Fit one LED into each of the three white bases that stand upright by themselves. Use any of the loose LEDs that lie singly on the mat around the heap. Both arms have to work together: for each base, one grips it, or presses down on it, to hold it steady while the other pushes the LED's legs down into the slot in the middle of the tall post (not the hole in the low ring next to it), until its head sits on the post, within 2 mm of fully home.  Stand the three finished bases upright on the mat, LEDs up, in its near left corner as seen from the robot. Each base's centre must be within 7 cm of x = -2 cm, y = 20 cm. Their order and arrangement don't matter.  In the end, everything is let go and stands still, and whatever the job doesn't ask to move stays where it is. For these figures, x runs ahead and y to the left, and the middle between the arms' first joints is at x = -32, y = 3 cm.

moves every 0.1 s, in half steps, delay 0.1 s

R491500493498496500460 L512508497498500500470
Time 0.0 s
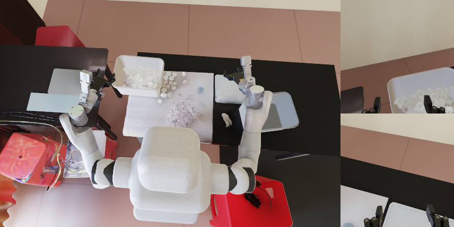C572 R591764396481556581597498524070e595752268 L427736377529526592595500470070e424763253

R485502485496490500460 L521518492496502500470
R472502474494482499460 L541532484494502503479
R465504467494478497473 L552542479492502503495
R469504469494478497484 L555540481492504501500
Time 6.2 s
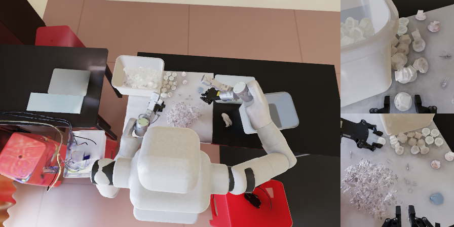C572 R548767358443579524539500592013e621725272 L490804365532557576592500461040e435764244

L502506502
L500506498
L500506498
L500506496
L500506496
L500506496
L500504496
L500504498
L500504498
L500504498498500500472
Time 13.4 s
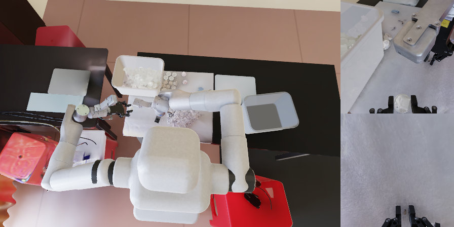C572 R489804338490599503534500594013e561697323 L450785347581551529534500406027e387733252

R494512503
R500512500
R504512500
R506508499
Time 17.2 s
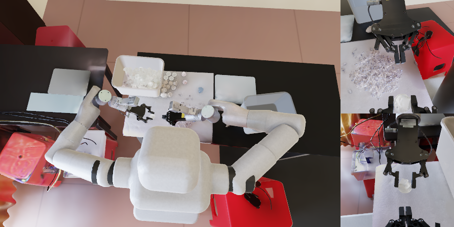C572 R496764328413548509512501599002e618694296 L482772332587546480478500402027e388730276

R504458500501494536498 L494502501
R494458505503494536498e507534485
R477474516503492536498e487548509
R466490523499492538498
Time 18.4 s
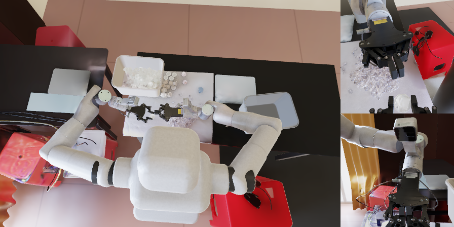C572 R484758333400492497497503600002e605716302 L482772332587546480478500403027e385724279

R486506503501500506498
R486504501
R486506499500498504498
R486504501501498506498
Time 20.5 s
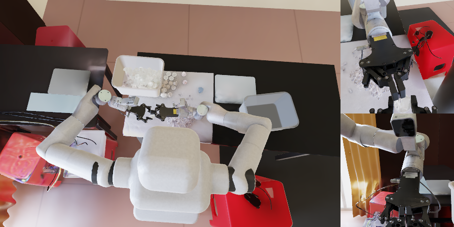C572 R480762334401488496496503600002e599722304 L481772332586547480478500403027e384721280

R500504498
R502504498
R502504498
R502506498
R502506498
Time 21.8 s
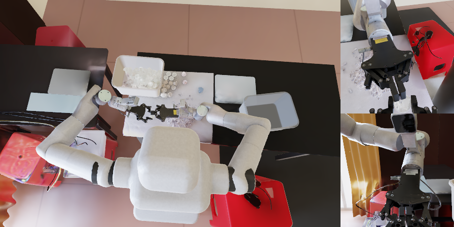C572 R480763334401487496496503600002e598723304 L481773332586547480478500403028e384721280

R500504500
R500504500
R500506500
R500508500
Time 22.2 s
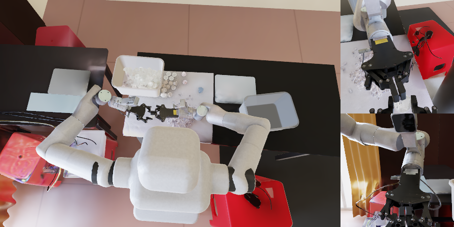C572 R480764334401487496496503600002e598724304 L481773332586547480478500403028e384721280

R500508500
R500500500
R500500500
hold
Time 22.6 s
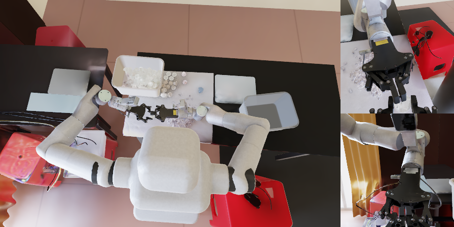C572 R480764334401487496496503600002e598724304 L481773332586547480478500403028e384721280

hold
R502502500
R502504500
R502506500501500494498
R500508500501500486498
R498506500500498482498
R500506500502498482498
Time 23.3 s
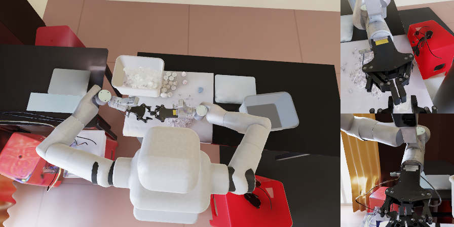C572 R479765334400495496496503600002e599721304 L481773332586547480478500403028e384721280

R500506500502500482498
R500508500502500482498
R500506500502498482498
R500506500502498482498
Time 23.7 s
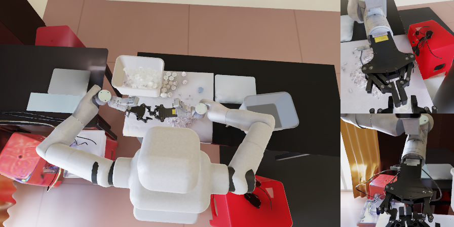C572 R478766334400505496496502600003e601717306 L481773332586547480478500402028e384721280

R502508500501500488498
R504506500
R504506500
R504508500
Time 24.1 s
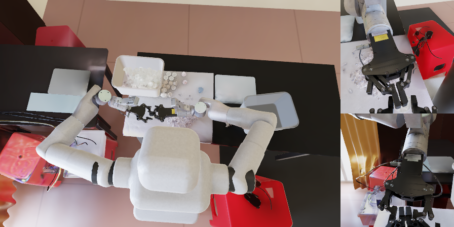C572 R478767334401512495496502600003e601714307 L481772332586546480478500403028e384721280

R504510500
R504512500
R504514500
R504516500
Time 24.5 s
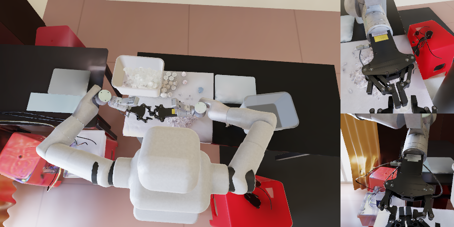C572 R478767334401511495496501600003e601714307 L481773332586547480478500403028e384721280

R504518500
R500500500500500500498
hold
hold
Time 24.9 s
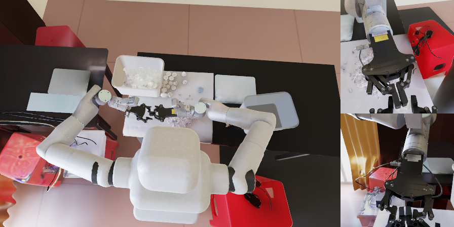C572 R478768334401511495496501600003e601715307 L481773332586547480478499402028e384721280

hold
R500502500500500500514
R500502500500500500508
R500502500500500500505
L504500496
L504500498
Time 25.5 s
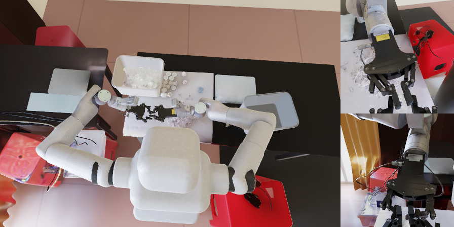C572 R478768333401511495495501600009e601714307 L481773332586547480478500402028e384721280

hold
R500496502
R498490504
R496484502
R492480503
R492484503500500502491
R496490502500500502491
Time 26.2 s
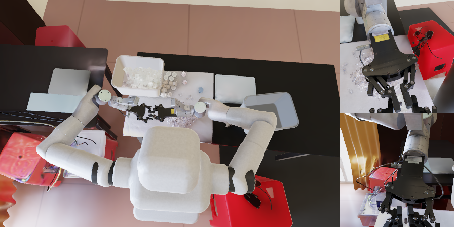C572 R478766334401511496496502600004e601714307 L482772332586546480478500403028e385721280

R498494498
R498494498
R498494498
R498494498
R498496498
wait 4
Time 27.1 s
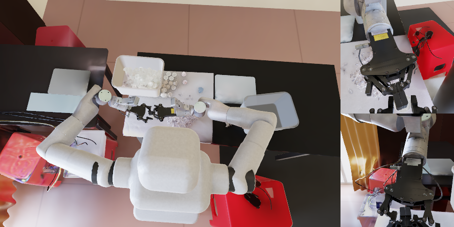C572 R477765334401511495496501600000e601714307 L482772332586546480478500403028e385721280

R498502498
R500504498
R500506500
R502510500
R502510500
R502510500
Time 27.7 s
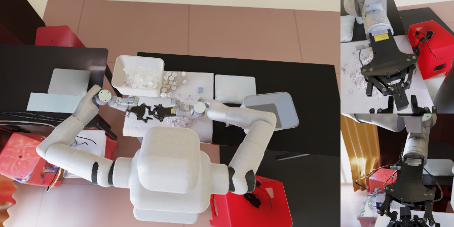C572 R477766334401510495496501600000e601714307 L482772332586546480478500403028e385721280

R502512500
R502512498
R502512498
R502512498
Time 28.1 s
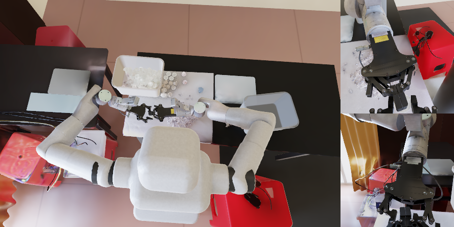C572 R477767334401510496496501600000e600715307 L481773332586547480478500402028e385721280

R502514498
R504516498
R504516498
R504518498
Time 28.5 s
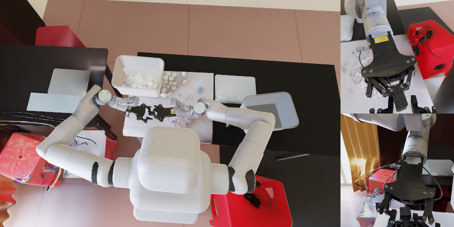C572 R477767334401509495496501600000e600715307 L481773332586547480478499402028e385721280

R504520498
R506522497
R506522495
R500500500500500500500
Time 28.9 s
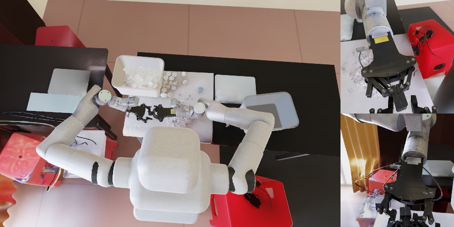C572 R477767334400508495495500600000e600716307 L481773332586547480478499402028e385721280

hold
hold
R502506500
R502506500
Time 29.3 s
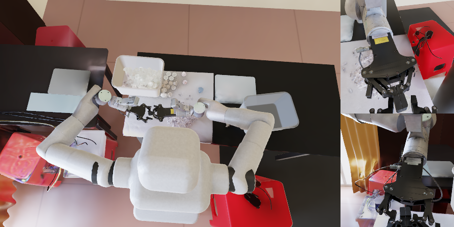C572 R477767334400508495495500600000e600716307 L481773332586547480478499402028e385721280

R502506500500500498514
R502504500500500498512
R502504500500500500510
hold
hold
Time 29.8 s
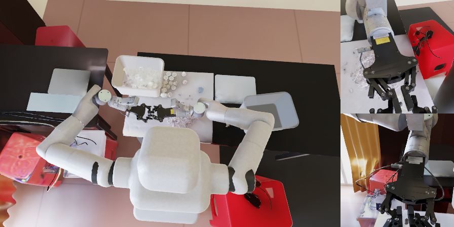C572 R477767333400508495495500600009e600716307 L481773332586547480478500402028e385721280

hold
R504498502
R510494503
R533476505
R551460508
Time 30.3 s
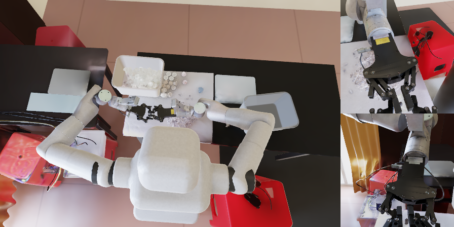C572 R479766333401509495495501600011e602714306 L482772332586546480478500403028e384720280

R549460510502502498500 L486510501500496502490
R539468507502504498500 L474518502500492504490e487478489
R540488523502506496500 L458530504501486506490e482472479
R548506542501510492500 L448536504501484508490
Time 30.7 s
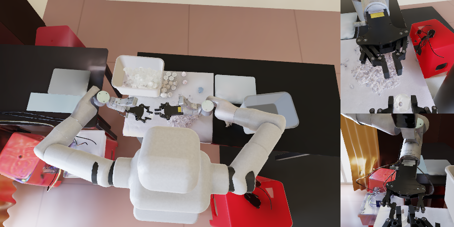C572 R488762336401511497497501600011e608709303 L477775333586548485483501402028e383718278

R546512548501510492500 L450536502501484506490
R546514548501510490500e519498482 L450538500499484506490
R547518552501512488500e517500483 L444542501499484506490
R549516556501514490500 L442542503499482506490
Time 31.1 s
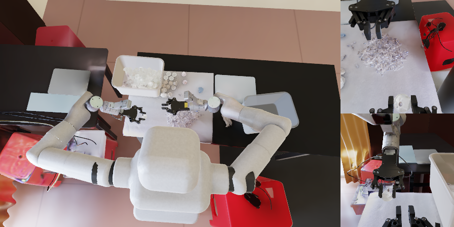C572 R498766346402520505505501600011e611708300 L467782334586551495493501400028e380713274

R547520554499514490528 L446546503499482508490
R547518556499514488528 L448550502499482508490
R547518556501512488519 L450554500499482506490
R547518556501512490500 L468554499497486506490
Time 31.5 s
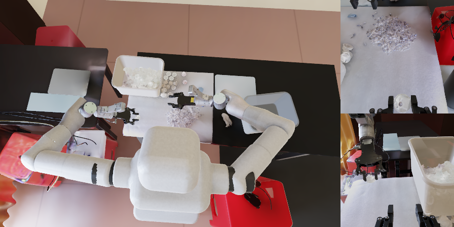C572 R507771357405529514515501599039e613707299 L458790335584555506506501400028e379711271

R545520554499512488500 L488554497497488506490
R545522554499512488500 L500552500498490504490
R543518555499512488500e500506498 L502542496498494502490
R543522555499512488500e498510500 L502528498
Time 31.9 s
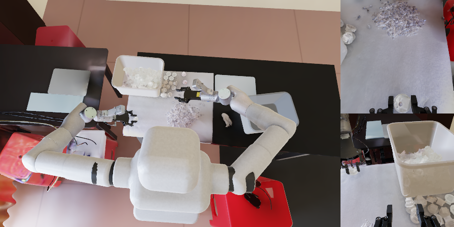C572 R517776368410538522524500597039e613706299 L456799335581557510512500401028e379713270

R541520553499514490500 L502520500
R541524553497514490500 L502516500
R537522553497512490500 L500512498
R537524555497510490500 L498510498
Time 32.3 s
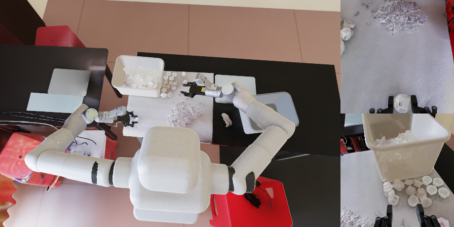C572 R526782378416546530534500594039e612707300 L457801335582557510512500401028e380715271

R535524555497510490500 L498510498
R533528553497512488500 L500510498
R526526548497510490500 L500510500
R515516533497506494500 L500510500
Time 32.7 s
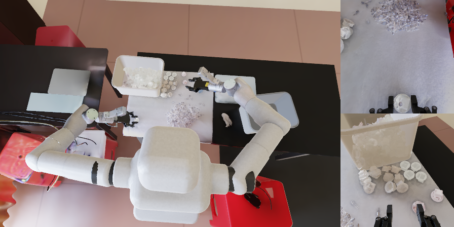C572 R534788389423554535542500591039e608709303 L457802335582557510512500401028e380716271

R504520522498504496500 L500506498
R496526518500504498500e481524508 L498504498
R493528515500504498500e480526506 L498504498
R493522511 L498504498
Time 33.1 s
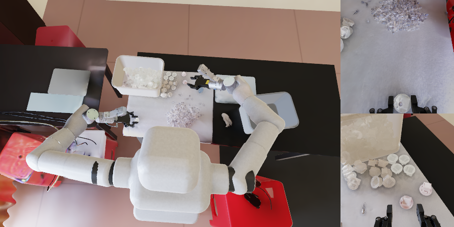C572 R536793393426556537545500589039e604711305 L457803335582557510512500401028e380716271

R493514511498502498500 L498504498
R493510509
R490502505
R490504503
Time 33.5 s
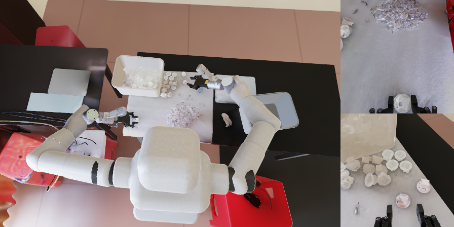C572 R536796395428558538546500589039e602713306 L457803335581557510513500401028e380716271

R488506503
R486508501
R486508501500500500500
R490504501
